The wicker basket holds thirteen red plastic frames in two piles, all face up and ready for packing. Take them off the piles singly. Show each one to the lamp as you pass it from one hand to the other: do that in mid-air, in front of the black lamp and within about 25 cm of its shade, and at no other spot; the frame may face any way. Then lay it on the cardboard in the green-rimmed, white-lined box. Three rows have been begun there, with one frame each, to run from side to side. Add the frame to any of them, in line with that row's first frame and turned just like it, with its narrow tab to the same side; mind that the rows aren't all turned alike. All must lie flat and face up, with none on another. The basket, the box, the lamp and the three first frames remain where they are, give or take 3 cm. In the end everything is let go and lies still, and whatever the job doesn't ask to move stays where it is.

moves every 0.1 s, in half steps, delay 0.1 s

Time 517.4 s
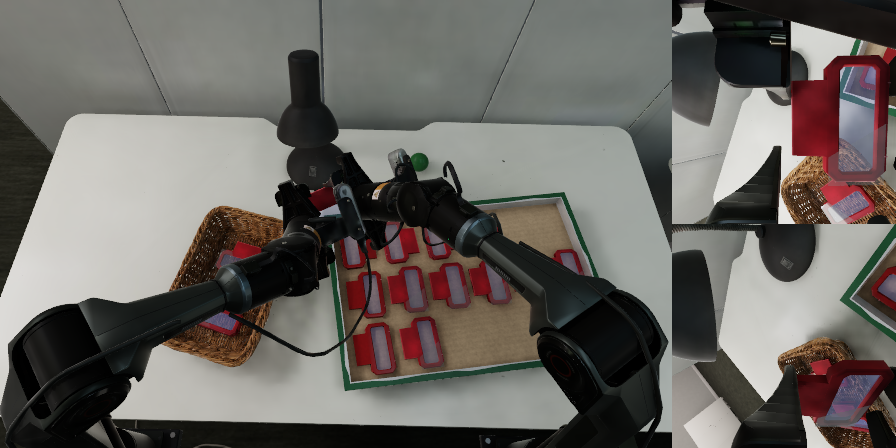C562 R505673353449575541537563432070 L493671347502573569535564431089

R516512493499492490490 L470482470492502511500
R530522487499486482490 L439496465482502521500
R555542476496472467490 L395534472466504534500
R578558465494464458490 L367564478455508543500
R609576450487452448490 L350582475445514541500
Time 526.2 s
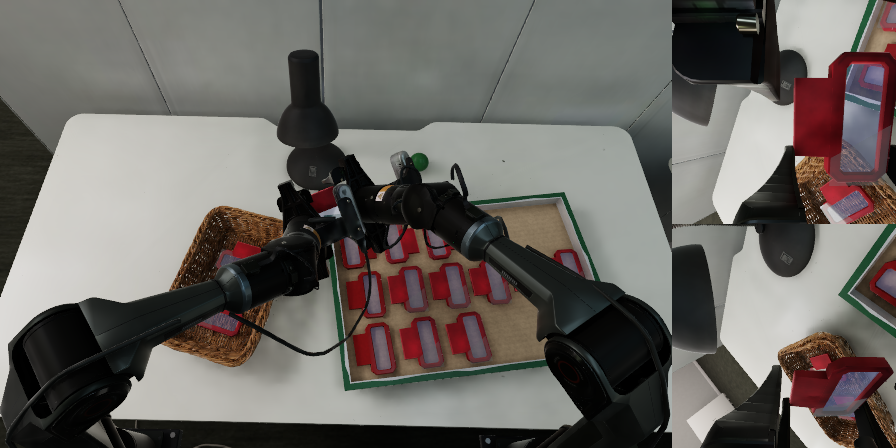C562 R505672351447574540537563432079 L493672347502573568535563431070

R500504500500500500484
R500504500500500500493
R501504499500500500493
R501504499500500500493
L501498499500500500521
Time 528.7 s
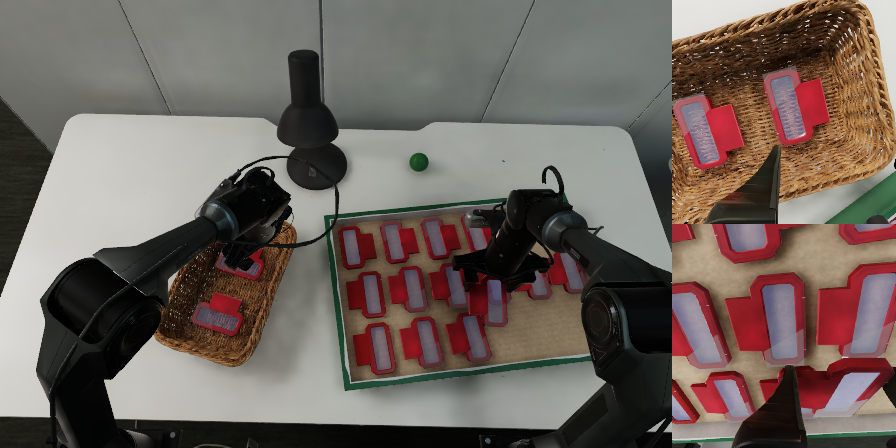C562 R579702323499598478600501501070 L467694343482597513548497588089

R561506436470476496490 L482572484490466499500
R537500460480486497490 L486550486493486501500
R521498476489494497490 L489530486493494501500
R511496483492498497490 L487518487493496504500
R508498486494500497490 L486514486493498504500
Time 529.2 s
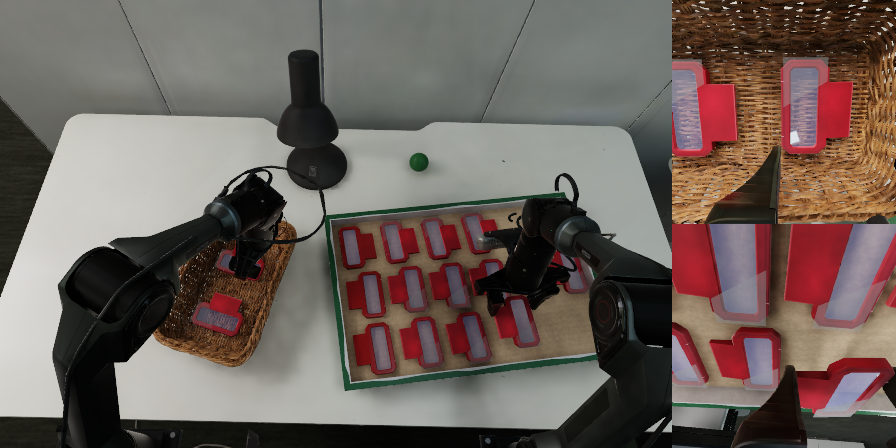C562 R587704315504594466599501515070 L466702343483598508530497595089

R508498486494500497490 L486514486493498504500
R510498487494500497490 L486514486493498504500
R507496490 L489512486493498504500
R506496494 L491508489494500503500
R503498497 L493504493
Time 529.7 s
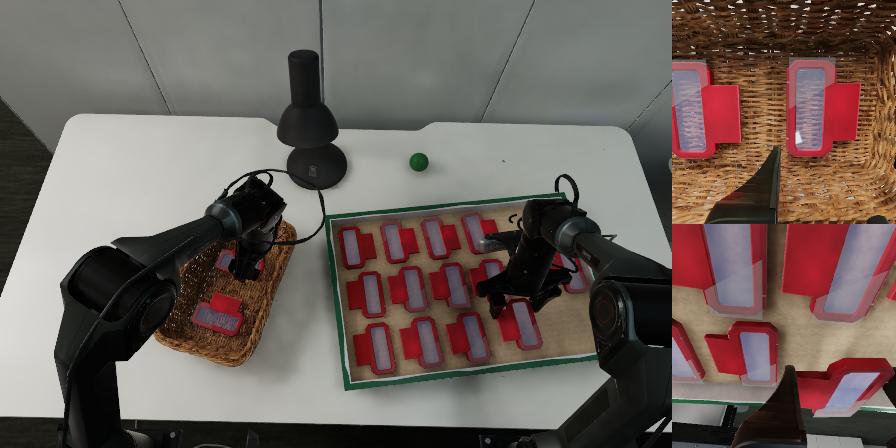C562 R588703314505593464599501515070 L465704342482598506530500595089

L494500494
L497500497
hold
hold
hold
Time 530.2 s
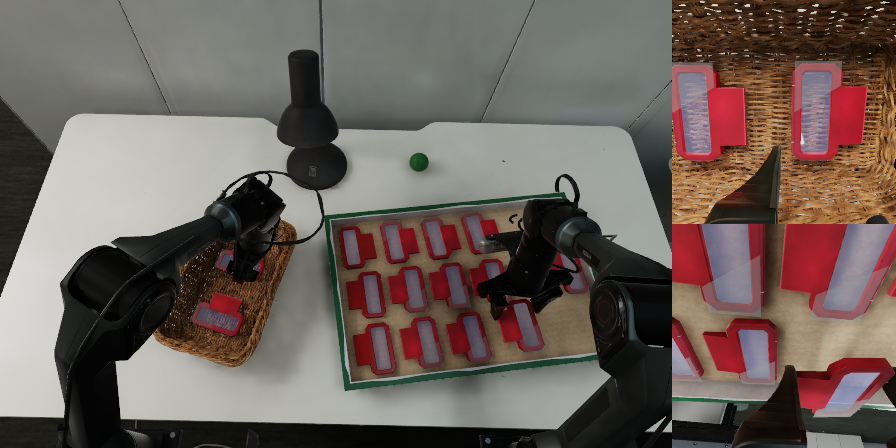C562 R589703314505593464599501515070 L465704341481598505529501596089

hold
R503512500496502499490 L503520500500500500495
R503524500492502500490 L506538500500500500495
R504540499489502500490 L510552499
R504548501489502497490 L513556501
R503544506494500497490 L510536504
R503538511 L510518507
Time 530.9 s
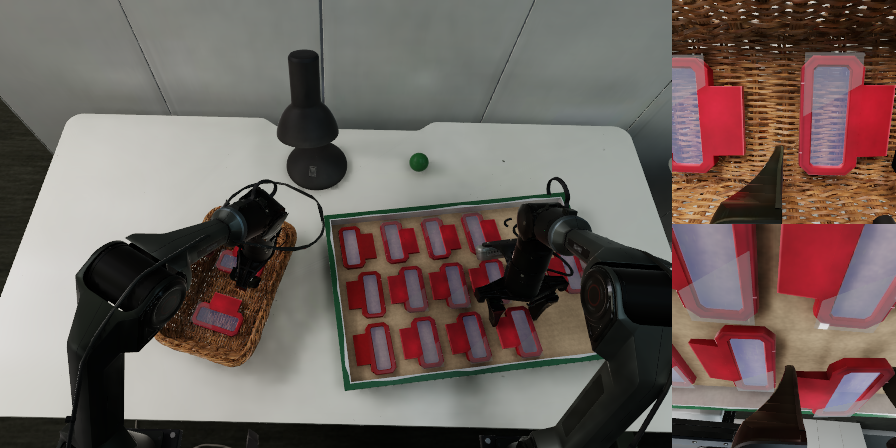C562 R589710311505589455599501514070 L465713340481598502528503596085

R500524514 L507504507
R499512513 L507500507
R497506511 L507500507
R499504510 L507500507
R499504510 L506500506504502499477
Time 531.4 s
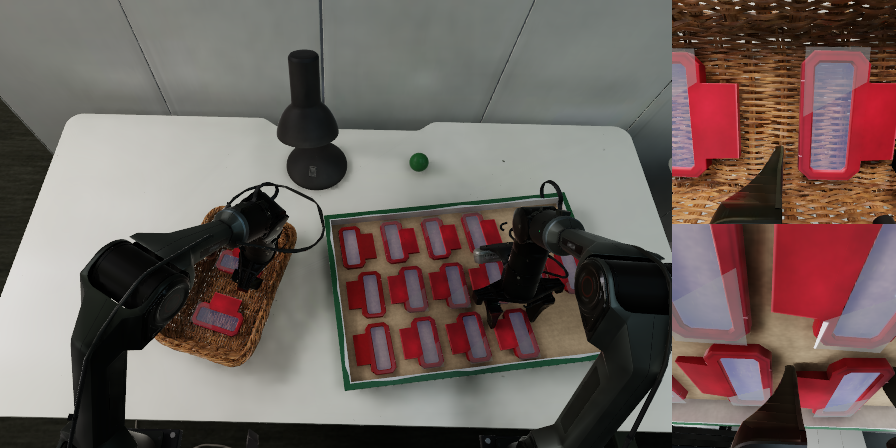C562 R589712312506590456599501515070 L465713340481598503528503596085

R499504510 L504500501501502499477
R497504508 L503500500501502499488
R499502507 L500500500500500500493
R500502506 L500500500500500500493
L499500499500500500493
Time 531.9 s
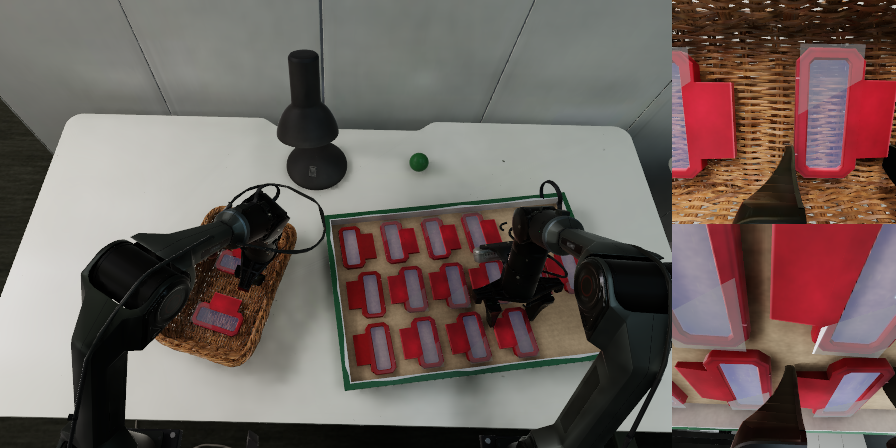C562 R590713313506590457599501514070 L465714341481598504529501596070

R500500500500500500514 L501480501
R500500500500500500511 L500462503
R499484501504500501507 L501422504
R500468503507500501500 L503386503500502500490
R497438506517502503500 L510382510506538506490
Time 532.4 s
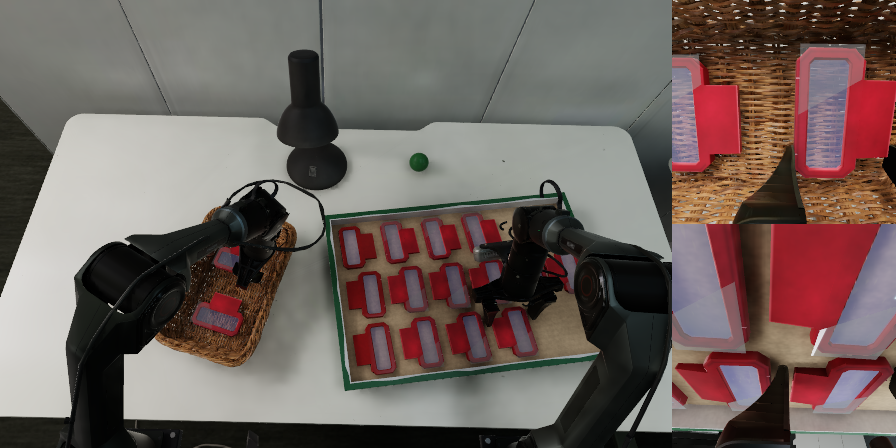C562 R590712314506591459599500514080 L465706341481598505530501595070

R492414506523504503500 L516396513509572511490
R458416531533520504510 L523424517510602521490
R425428558540536506510 L524440524513616527490
R391440581544552510506 L530448524514622534490
R373442596547558515500 L537450525516622535490
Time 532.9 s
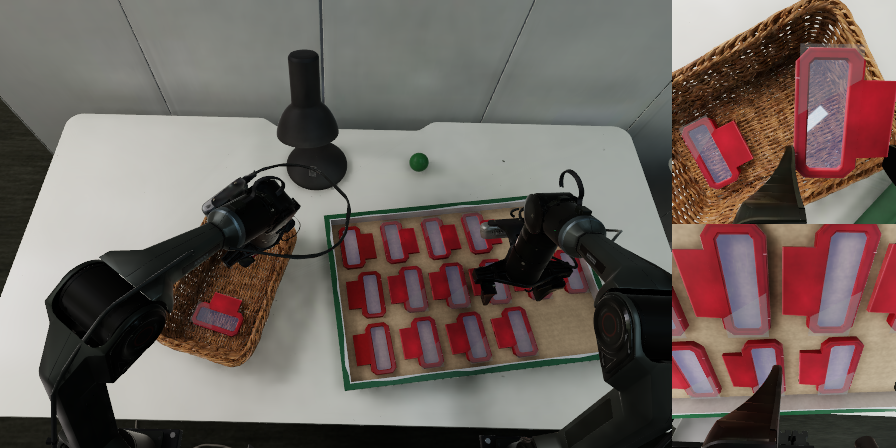C562 R582698322502598480600498500089 L469691343478595523580505559070

R364438596545560523500 L545448525516622538490
R362434591542560528500 L548444525517620540490
R357430578538558535500 L554442520518620544490
R354426570534558540500 L557442517518618547490
R350420557528556548500 L561440510521616549490
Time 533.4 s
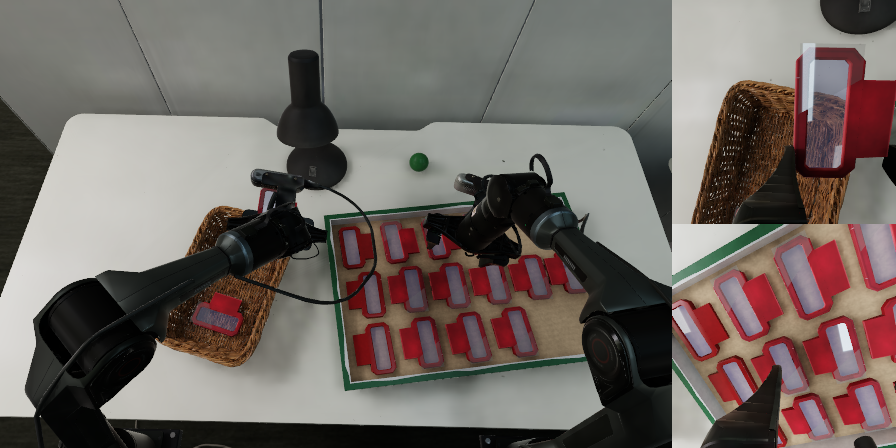C562 R557688339486599507593516466089 L478684347482587546596526488070

R349416550524556552500 L565438506524614552490
R349414538520554557500 L562442500524604549490
R350412531516554561500 L561444498523594545490
R369418521511546557500 L545454497520570534490
R387424514507540552500 L534462497516550524490
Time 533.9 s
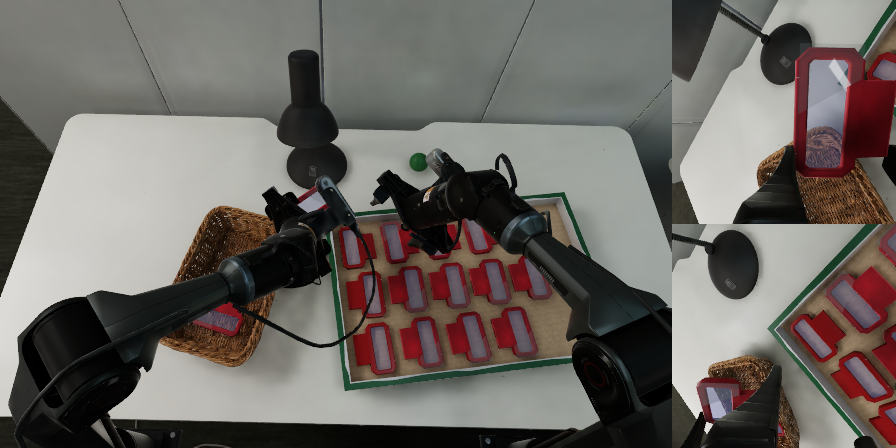C562 R525674347460586532560550437089 L491675347498576565546558433070

R412436509503530542500 L520474500510528513490
R431444504501524535500 L511480503507512504490
R458460503501514524500 L504482504506504500490
R477472503503508514500 L503484503
R489478503504504507500 L503484503
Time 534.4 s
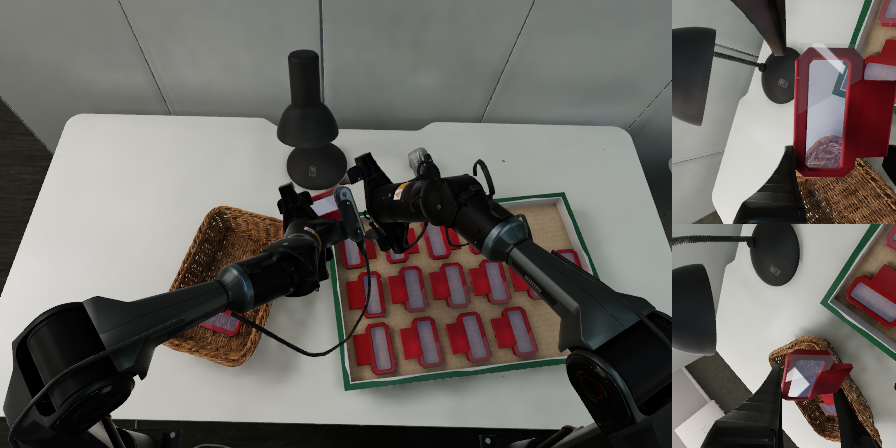C562 R513668348451578538539559430089 L493673347501574568534563431070

R493480501506502506500 L503484503
R493482501504500504500 L503486503
R496482501504500504500 L503490503
R494486500 L503492503
R496490499 L501494501
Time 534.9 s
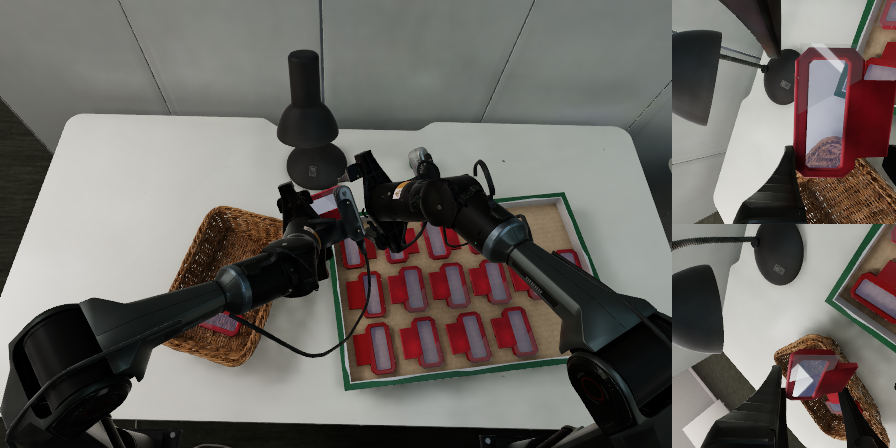C562 R512666349450577540537561430089 L493672347502573568535564431070

R497494500 L501496501
hold
hold
hold
hold
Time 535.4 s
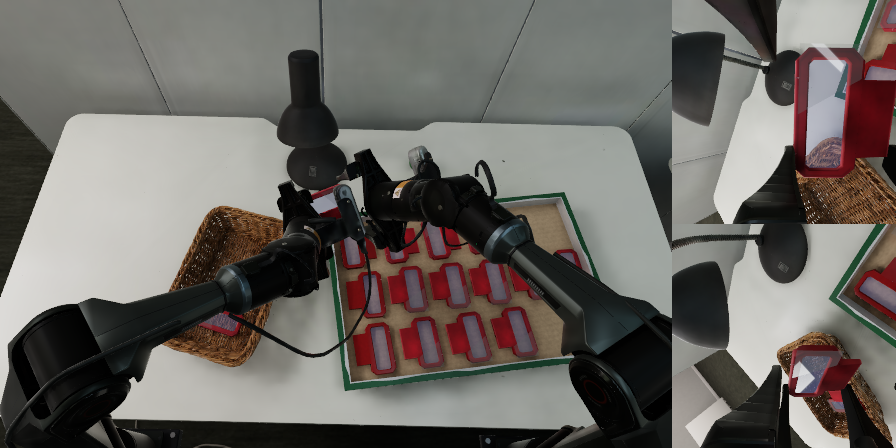C562 R512665349449576540537562430089 L493672347502573569535564432070

hold
R486514506501498501500
R470528513
R462540516501498504500
R459552516
R473540510
R486526506
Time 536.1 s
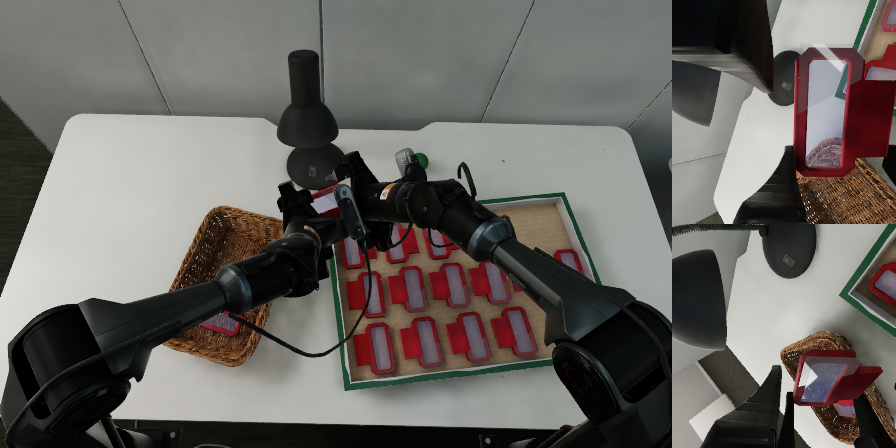C562 R506670351447574541536564432089 L493671347502573569535564432070

R494512503
R499508501
R497510500
R499512499
R499510499500500500472
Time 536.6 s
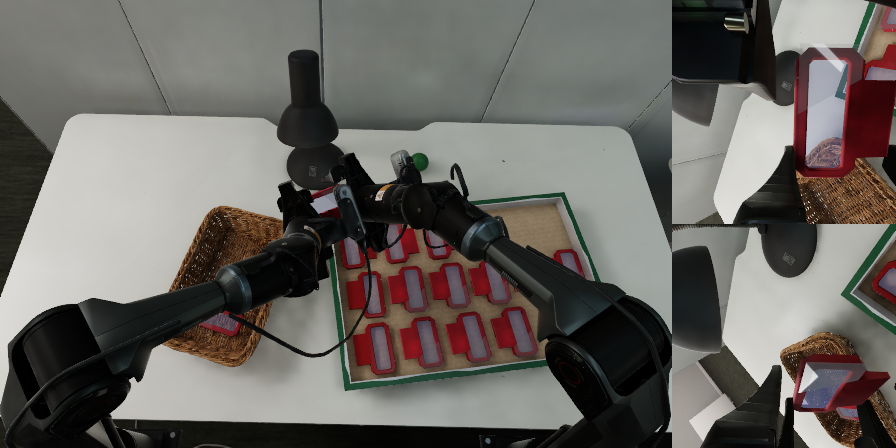C562 R505671351447574541536564432089 L493671347502573569535564432070

R500506500500500500472
R500506500500500500484
R500504500500500500493
R501504499500500500493
R501504499500500500493
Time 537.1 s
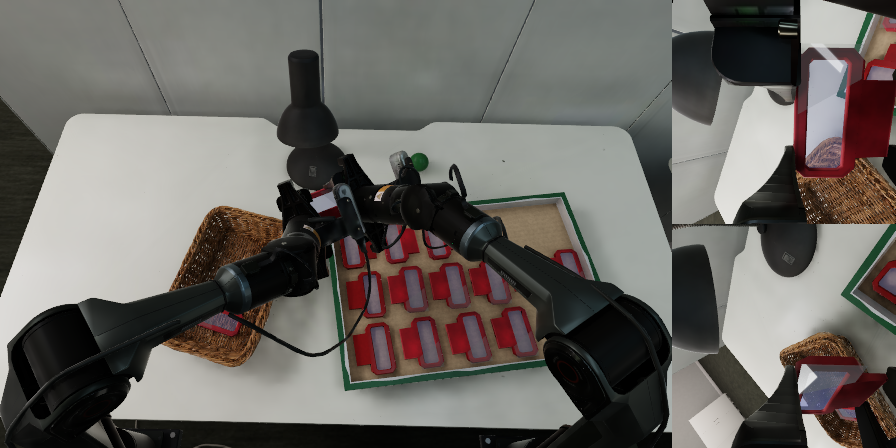C562 R505671351447574541536564432070 L493671347502572569535564432070

L501500499497502500521
L503500497499502499521
L501488487499500499514
L499476476
R513504507501496493490 L469484469490500510500
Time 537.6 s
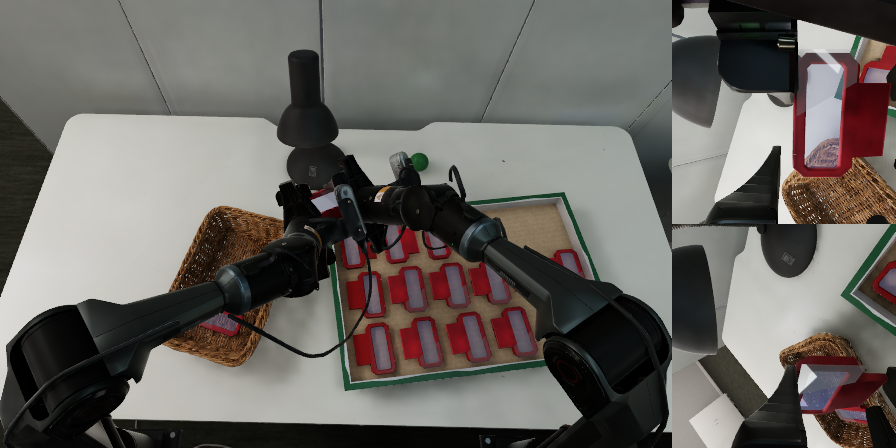C562 R505672351447574541536564432070 L494670346503572569535564431089

R524508518503492489490 L435498466483502523500
R554518537507484476490 L390536472466506537500
R581524552511476466490 L359570478453508547500
R613532565515468456490 L342588472441516545500
R633538570515462448490 L342592458434522541500
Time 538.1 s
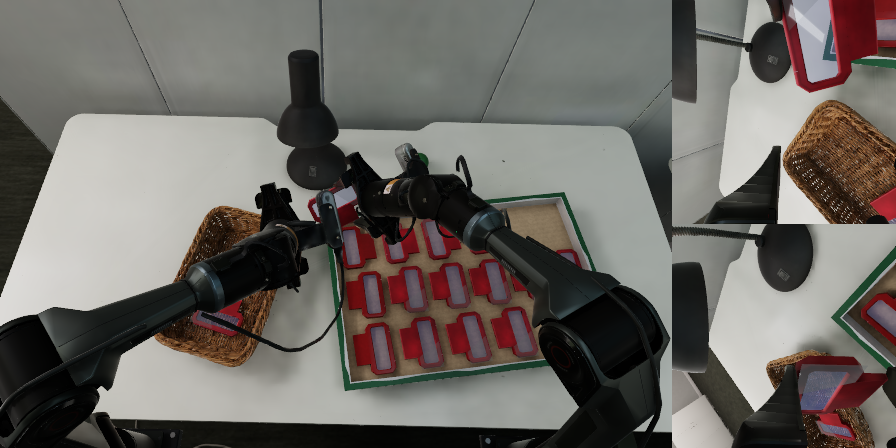C562 R512676357452578539549561438070 L480673342495582556520556420089

R647542565511458446490 L354586439431530527500
R654542558508456446490 L367580424428536516500
R658540545504454448490 L390570415432540497500
R661538536501454451490 L409560410436542485500
R666536527496454453490 L436546414446544469500
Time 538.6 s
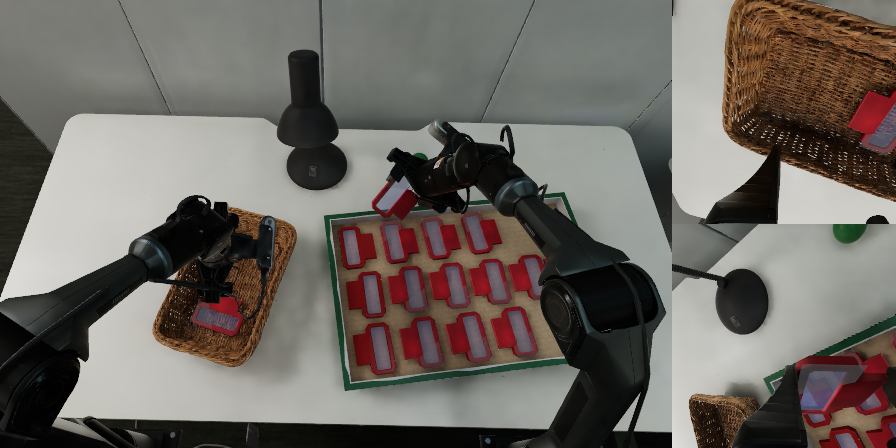C562 R545686370471590533584540465070 L451689330493599514492513401089

R668534518493454456490 L453538419456544459500
R670532505489456458490 L473552436470536459500
R670530497486456460490 L487570451482528465500
R668526484483456463490 L496570467489514477500
R667524477482458468490 L497564480494506489500
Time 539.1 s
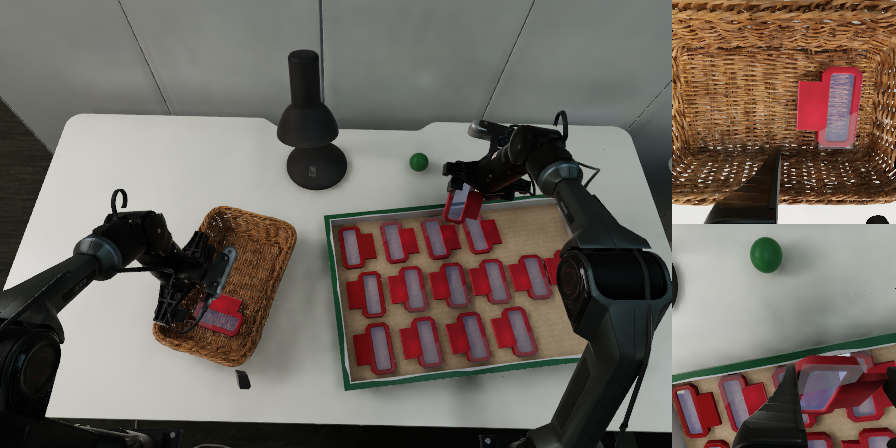C562 R574693372485597522598517489070 L445698320515599494471499404089

R650520471480462475490 L497542489496500496500
R633516469482466479490 L496526487494500497500
R599510472484476484490 L496516487493498499500
R572504476486482489490 L497512486493498499500
R542498486492490494490 L497512486493498499500
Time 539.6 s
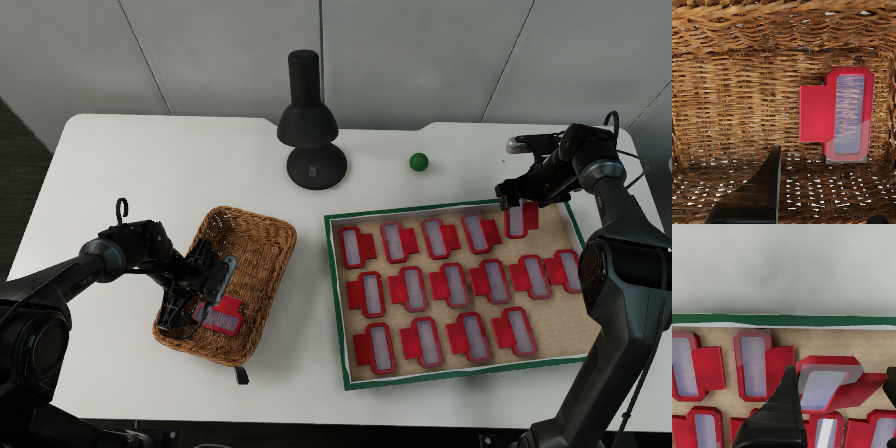C562 R600698368495599509599503512070 L445703320518598495469501405089

R523494491496496496490 L497510486493498499500
R513494493 L497508486493498499500
R511492494 L499506490
R510494493 L500502494
R510494493 L500500494
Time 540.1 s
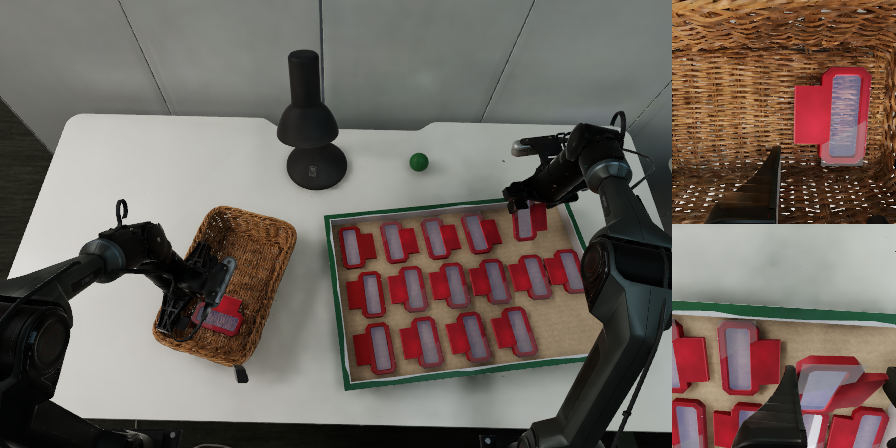C562 R603698367497600508599502515070 L445704319519598493470499405089

R508494494 L500500497
R507494496
R504494499
R503494500
R501494501
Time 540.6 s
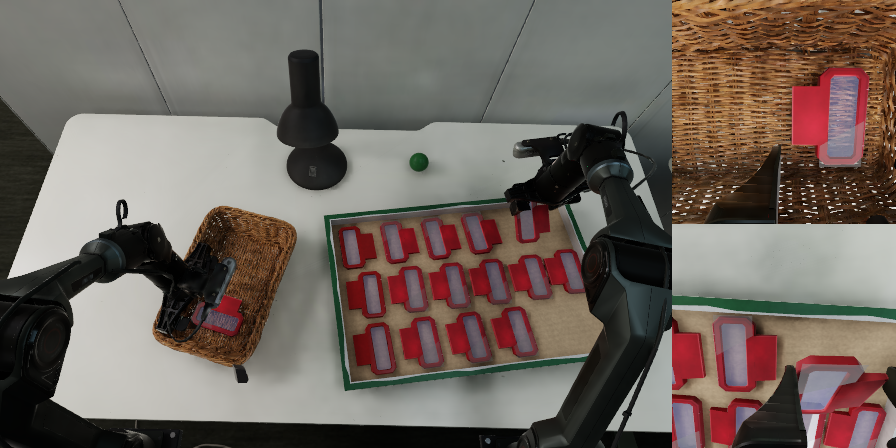C562 R604698366497600506599502515070 L445704318519598492470498405089

R500494503
R500496503
hold
hold
hold
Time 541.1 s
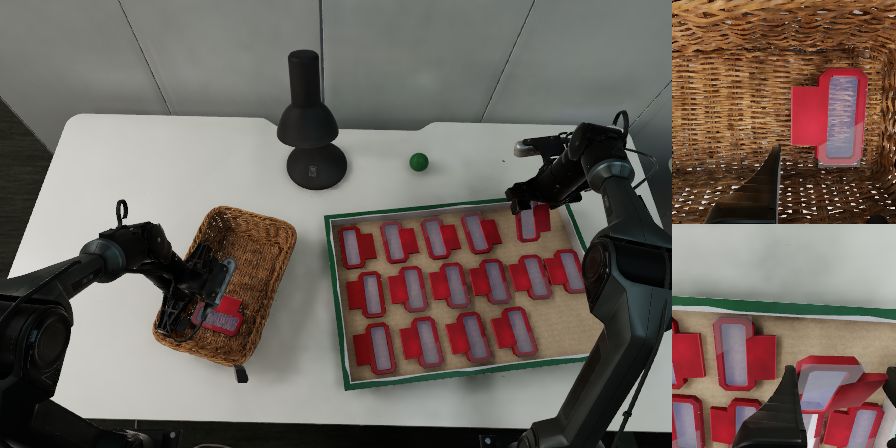C562 R604698367498600507599501515070 L445704318519598492470498405089

hold
R500514500497500500490 L499518501501500501495
R501528499493500499490 L494538503501500501495
R500552500487500499490 L493552504
R499576499483500500490 L490556504504498504500
R496586501484500499490 L493538504506498503500
R493582504487500499490 L496520504
